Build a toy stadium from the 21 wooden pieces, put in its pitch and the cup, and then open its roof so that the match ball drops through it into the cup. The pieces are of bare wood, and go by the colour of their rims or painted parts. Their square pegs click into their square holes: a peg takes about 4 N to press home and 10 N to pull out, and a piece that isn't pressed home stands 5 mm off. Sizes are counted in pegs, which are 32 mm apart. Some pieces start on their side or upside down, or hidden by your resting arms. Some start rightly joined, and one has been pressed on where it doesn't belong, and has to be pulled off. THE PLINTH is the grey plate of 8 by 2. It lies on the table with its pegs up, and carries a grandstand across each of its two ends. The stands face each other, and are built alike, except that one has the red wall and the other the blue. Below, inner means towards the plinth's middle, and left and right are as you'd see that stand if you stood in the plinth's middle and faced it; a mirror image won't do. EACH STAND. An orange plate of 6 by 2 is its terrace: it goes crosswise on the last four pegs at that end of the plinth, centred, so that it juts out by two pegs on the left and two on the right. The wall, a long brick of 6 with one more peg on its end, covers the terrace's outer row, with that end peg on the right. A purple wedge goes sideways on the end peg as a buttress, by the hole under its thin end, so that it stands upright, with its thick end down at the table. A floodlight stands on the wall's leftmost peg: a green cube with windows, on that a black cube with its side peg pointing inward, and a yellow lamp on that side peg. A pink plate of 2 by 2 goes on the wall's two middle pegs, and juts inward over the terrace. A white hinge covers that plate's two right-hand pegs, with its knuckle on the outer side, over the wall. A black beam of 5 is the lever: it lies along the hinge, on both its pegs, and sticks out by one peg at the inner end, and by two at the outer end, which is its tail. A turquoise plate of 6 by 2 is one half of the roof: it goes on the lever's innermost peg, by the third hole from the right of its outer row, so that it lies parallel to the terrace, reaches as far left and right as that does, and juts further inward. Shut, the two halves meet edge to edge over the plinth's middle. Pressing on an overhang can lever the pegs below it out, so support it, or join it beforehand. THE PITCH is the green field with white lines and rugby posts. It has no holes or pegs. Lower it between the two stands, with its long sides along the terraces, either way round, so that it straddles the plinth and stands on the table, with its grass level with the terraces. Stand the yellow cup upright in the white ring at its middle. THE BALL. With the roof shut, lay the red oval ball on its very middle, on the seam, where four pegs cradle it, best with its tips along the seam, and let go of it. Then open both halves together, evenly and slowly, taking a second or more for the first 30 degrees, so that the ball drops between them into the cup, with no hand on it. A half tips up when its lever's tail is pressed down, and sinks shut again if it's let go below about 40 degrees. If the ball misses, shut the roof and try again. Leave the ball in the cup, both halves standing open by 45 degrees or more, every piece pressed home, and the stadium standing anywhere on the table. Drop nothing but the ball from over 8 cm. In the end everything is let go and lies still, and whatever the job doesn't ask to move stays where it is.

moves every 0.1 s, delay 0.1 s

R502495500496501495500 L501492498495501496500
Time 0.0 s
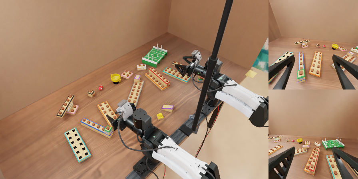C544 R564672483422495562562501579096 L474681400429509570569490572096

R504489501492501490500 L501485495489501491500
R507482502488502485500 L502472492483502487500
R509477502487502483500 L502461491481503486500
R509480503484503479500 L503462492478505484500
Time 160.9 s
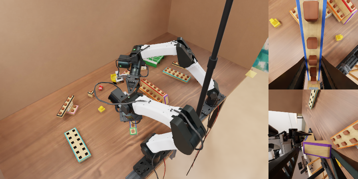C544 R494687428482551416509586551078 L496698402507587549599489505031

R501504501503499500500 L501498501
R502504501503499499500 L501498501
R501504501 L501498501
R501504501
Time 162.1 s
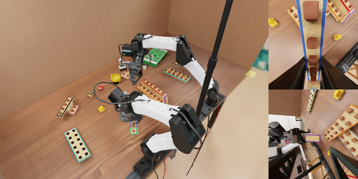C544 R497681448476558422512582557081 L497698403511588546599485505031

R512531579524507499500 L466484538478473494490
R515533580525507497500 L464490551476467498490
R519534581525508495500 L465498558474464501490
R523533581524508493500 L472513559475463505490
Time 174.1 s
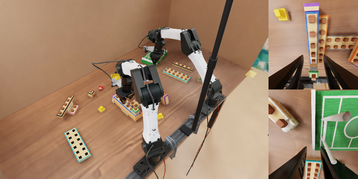C544 R537718542493600506551498586035 L488704433495600502575502566050

R500499500501500501465 L487498476501493499500
R500497500500500500489 L480489473504491500500
R500496499 L477480475507491502500
R498476502501500502495 L485482485506495502500
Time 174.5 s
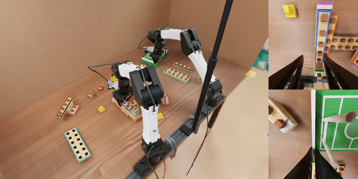C544 R537719542493600507551497586006 L483703428495600503570501571050

R495457505502500503495 L496492490503498501500
R482433495506494505495 L502501492
R468419488510489509495 L503502493
R464431461507482507495 L503502493
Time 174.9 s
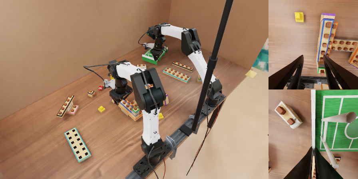C544 R538711541494600505551498586006 L480699427493599507568500573050

R462437445506477506495 L502502493
R465445435505474506495 L501501494
R470456431503472504495 L500499497
R477466429502472503495
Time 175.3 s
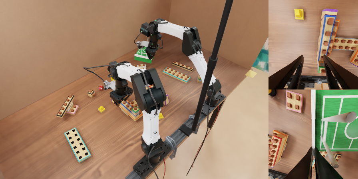C544 R524695521490599506529497596006 L480700425493600506568500573050

R482471428502471503495
R489474426502470504495
R492475426503470505495
R497479426503469505495
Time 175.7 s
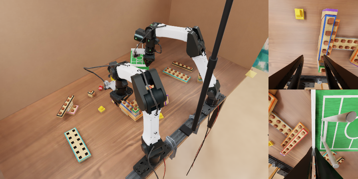C544 R519691496491600501499499600006 L481699425493600507568500573050

R502484425502469505495
R510491427502469504495
R515496428501468504495
R522502432501468504495
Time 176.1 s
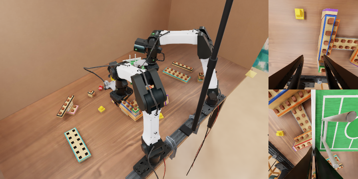C544 R521691470491600498467499594006 L481700425493600507568500573050

R526507435501468505495
R526515448500473504495
R523522460500478504495
R513532481500487502495
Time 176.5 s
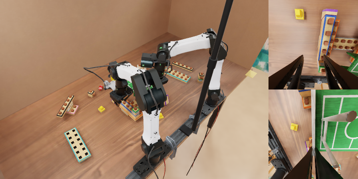C544 R529697449491600496439498579006 L480699425493600507568500573050

R507537494500493499495
R501523501500497500495
R500512501
R499502501
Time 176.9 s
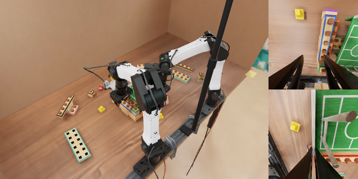C544 R533708446493600495434499575006 L480699425493600507568500573050

R496499501
R496499501
R496499501
R497499501
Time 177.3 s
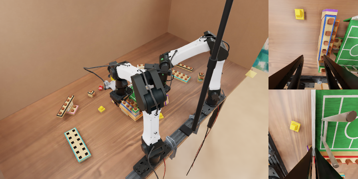C544 R532708446492600495433499574006 L480699425493600507568500573050

R498499500
R498499500
R498499500
hold
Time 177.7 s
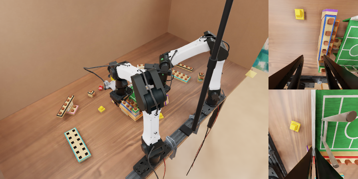C544 R532708446492600495432498574006 L480699425493600507568500573050

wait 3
R498499500
hold
R498501501
R498503501501500501495
R499503501
R502504501
R504504501
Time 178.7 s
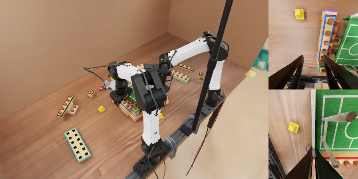C544 R531709446490599495432497574006 L480699425493600507568500573050

R504504501
R505504501
R505504501
R505504501
R505504501
R504503501
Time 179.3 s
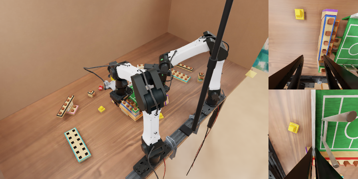C544 R531709446490599495432497574006 L480699425493600507568500573050

R502502501
hold
hold
hold
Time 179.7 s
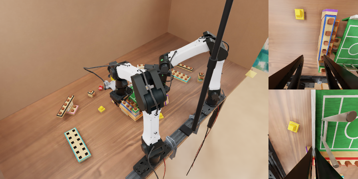C544 R532710446491600496432497574006 L480699425493600507568500573050

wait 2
R500500499
R499500499499500500495
R499501499
hold
R500503498499500499495
R501505498
R501505499
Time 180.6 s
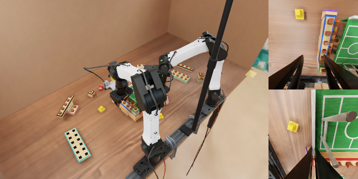C544 R532711446492600496432498574006 L480699425493600507568500573050

R501502499
hold
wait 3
R499504499
R498509499500500501495
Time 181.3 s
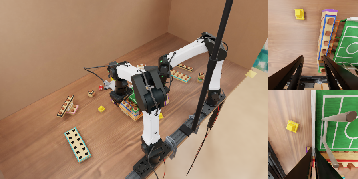C544 R532712446493600496432498574006 L480699425493600507568500573050

R499512499
R502513499
R502512500
R501511500
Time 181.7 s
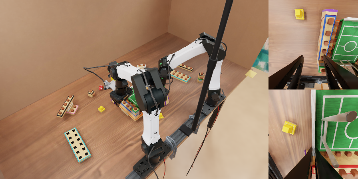C544 R532715446492600496432497574006 L480699425493600507568500573050

R500509500
R500508500
R500505500
R501502500
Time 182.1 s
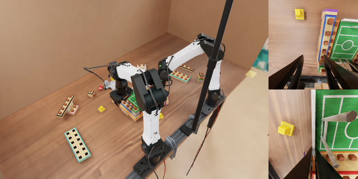C544 R532718446492600496432497574006 L480699425493600507568500573050

hold
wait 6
L494500518502502503500
L488501536504504506500
L485501555507506509500
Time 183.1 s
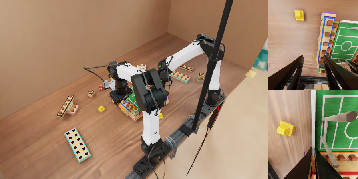C544 R532719446492600496432497574006 L479699427492599509568499573050

L484502565508508511500
L487502570509509512500
L487502573509509513500
L490504574509508513540
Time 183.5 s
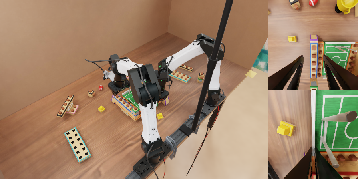C544 R532719446492600496432497574006 L474700449483596523573497568050

L492506575510508513540
L496509574510507513519
L498511573509507512500
L500515566508506511500
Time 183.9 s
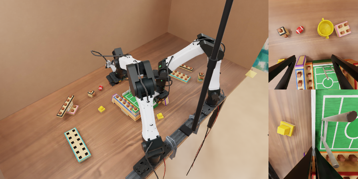C544 R532719446492600496432497574006 L471701474474588539579497561090

L500519560507505510500
L496520540504503507500
L492520525501501504500
L494514513
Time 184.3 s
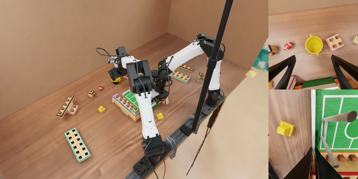C544 R532719446492600496432497574006 L471706490469582548582498557091

L497507510
L497504508
L497503507
L498504507
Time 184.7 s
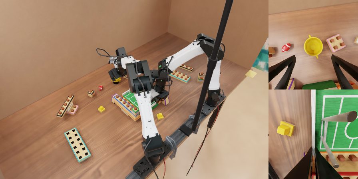C544 R532719446492600496432497574006 L471708492469582548583498556091

L498505506
L499505504
L500504502
L500502502
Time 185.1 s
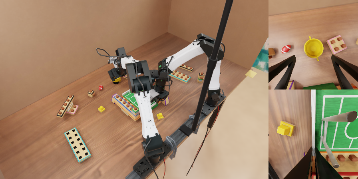C544 R532719446492600496432497574006 L470709493468582548583499557091

hold
hold
hold
hold
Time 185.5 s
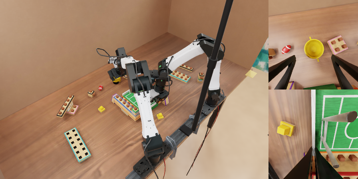C544 R532719446492600496432497574006 L469709493467582548582500557091

L499508504500502500500
L497515508
L495521511499503499500
L496524511499504499500
L496520510500503499500
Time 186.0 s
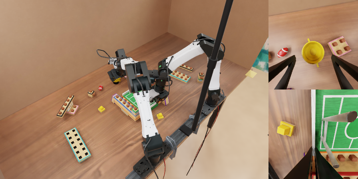C544 R532719446492600496432497574006 L468713496467581548583501556091

L495515508
L495509506
L495505505
L496502502
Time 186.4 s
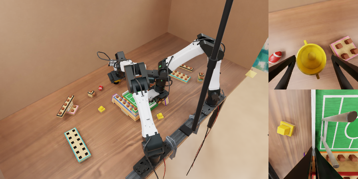C544 R532719446492600496432497574006 L467719499467581548584502554091

L497501501
L498501500
L498501500
L498501500
L498501500
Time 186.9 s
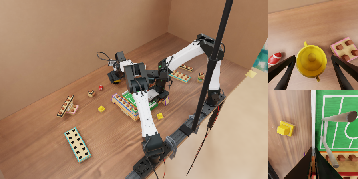C544 R532719446492600496432497574006 L467719500467581548584502554091

hold
hold
hold
hold
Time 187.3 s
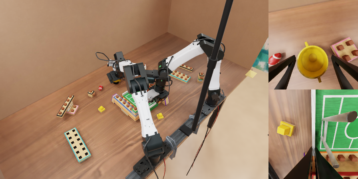C544 R532719446492600496432497574006 L466720500469581549584500554091

hold
hold
hold
R500501500500500500521 L500500499500500500468
R500501500500500500521 L500500499500500500468
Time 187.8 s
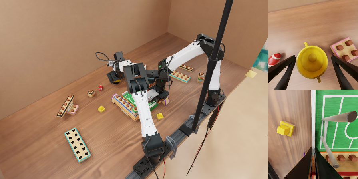C544 R532719446492600496432498574009 L466719500469581549584500554082

R499500501500500501515 L500500499500500500485
R495500503 L500501499499500500495
R495500504 L500501499499500500495
R495500504502500502500 L500500499500500500495
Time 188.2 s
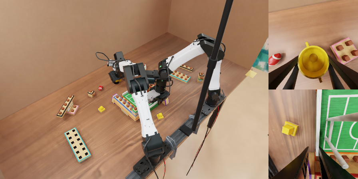C544 R533719444493600493432500574025 L466719500469581549584500554064

R495500504503500502500 L500500499500500500505
R495501504503500502500
R495487510503500504500 L501475500501500500500
R496473515503501506500 L502450500503500501500
R502459518503501506500 L517437492503503501500
R506447519503500508500 L531425485505506501500
R509443526503498509500 L543415475506508502500
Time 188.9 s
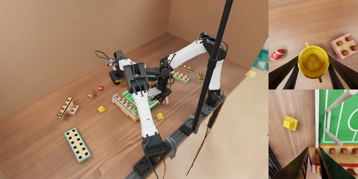C544 R537714447495600494435502576026 L468716496471585545585501553064

R513443534503497510500 L553417468506511502500
R516448549504496510500 L558434460505512501500
R518451558505495511500 L558450452504512501500
R516461558505493510500 L555468443503512500500
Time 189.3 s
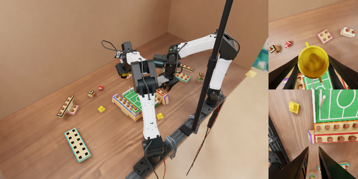C544 R547702459494600495438501579026 L483695485475583550590500544064

R515468554505491508500 L554478440503512500500
R500462537506491510500 L549493439503512500500
R487452524508492512500 L546506439503512501500
R476436517510495516500 L535524448502510501500
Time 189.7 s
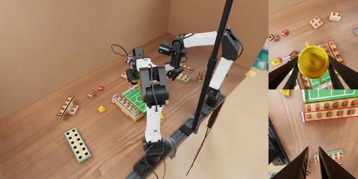C544 R554695474492600496438498578026 L499692465481583553594500533064

R473424516511499518500 L527536458501508500500
R471419517511504518500 L514538478501504500500
R472420517510509517500 L506536492
R471420519508517518500 L503519500
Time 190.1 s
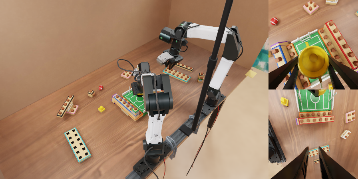C544 R547675479479598504440484578026 L506703454485582556596500527064

R470422520506522518500 L504513496
R464432525502530518500 L505506494
R459441529499537519500 L505502496
R451462534495541518540 L505501496
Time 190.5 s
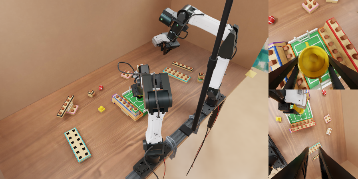C544 R539655484467594512458474587026 L506707455485582556596500526064

R446479537492543517540 L504501496
R444500538491541515540 L503501497
R443511538491539515527 L503498499
R448523535492534512515 L502497500
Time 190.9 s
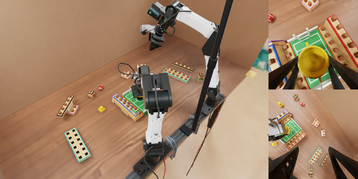C544 R519653497461589521504479598083 L506708454485582555597500526064

R451528533493531511500 L502496500
R458539528494526508500 L501496500
R463548525494523505500 L500496501
R469554520495519503500 L500496501
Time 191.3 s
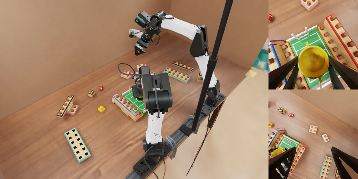C544 R503669507461589524534490593091 L507708454485582555597500526064

R472561518495516502500 L500498501
R477563515497512502500
R480562513498510501500
R487556508499507500500
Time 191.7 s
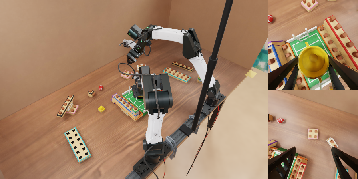C544 R495693513463590524548497587091 L507708454485582556597500526064

R490552506500505500500
R491541504
R489533502501501501500
R490516502
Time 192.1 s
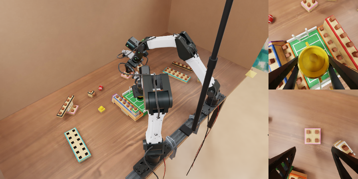C544 R492712514465591523553499585091 L507708454485582556597500526064

R492503501
R492494502503500502500
R492492502503500502500
R491492502503500502500
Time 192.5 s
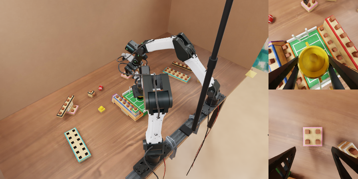C544 R492717514466591522553499585091 L507708454485582556597500526064

R491492502503499502500
R492492503503500502500
R493492505503500502500
R495492505502500502500
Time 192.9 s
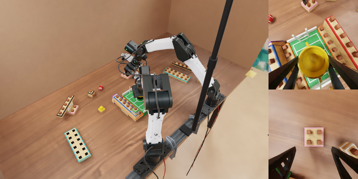C544 R491716513465591523553499585091 L507708454485582556597500526064

R497494504
R499498502
hold
hold
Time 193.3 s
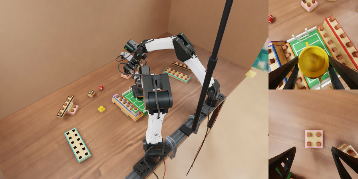C544 R490715514464590524553498585091 L507708454485582556597500526064

hold
L499502500500502500500
L499505500500504500500
L500508499499505500500
L500513497498504500500
L499516495497502500500
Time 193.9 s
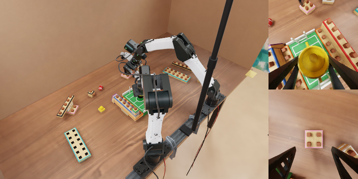C544 R490715514464590524553498585091 L507707455487580559598500522064

L498518494497501499500
L497518494496500499500
L497518493495500499500
L496517494495500500500
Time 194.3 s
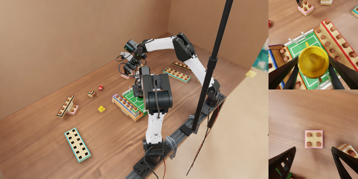C544 R490715514464590524553498585091 L508707456488579560598499520064

L496517494495500500500
L496517493495499500500
L496516493495499499500
L497513494496499499500
